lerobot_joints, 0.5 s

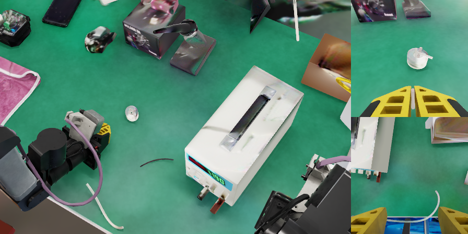R joints -12 77 98 -82 -6 -11, 283 -277 312, 49 0 -87, 0 -100 0, 52. L joints -10 109 15 74 -2 -1, 368 169 42, 93 -14 -34, -14 -99 1, 3. Camera 45 -201 947, 42 23 -88, 49 -87 0
{"right_j1.pos": -12.5, "right_j2.pos": 77.4, "right_j3.pos": 97.9, "right_j4.pos": -81.6, "right_j5.pos": -5.7, "right_j6.pos": -10.9, "right_grip.pos": 55, "left_j1.pos": -10.4, "left_j2.pos": 108.6, "left_j3.pos": 15.0, "left_j4.pos": 73.8, "left_j5.pos": -1.5, "left_j6.pos": -1.1, "left_grip.pos": 3}

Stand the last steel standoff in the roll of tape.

{"right_j1.pos": -12.5, "right_j2.pos": 77.4, "right_j3.pos": 97.9, "right_j4.pos": -81.6, "right_j5.pos": -5.7, "right_j6.pos": -10.9, "right_grip.pos": 55, "left_j1.pos": -10.9, "left_j2.pos": 107.6, "left_j3.pos": 14.9, "left_j4.pos": 77.8, "left_j5.pos": -1.2, "left_j6.pos": -0.1, "left_grip.pos": 0}
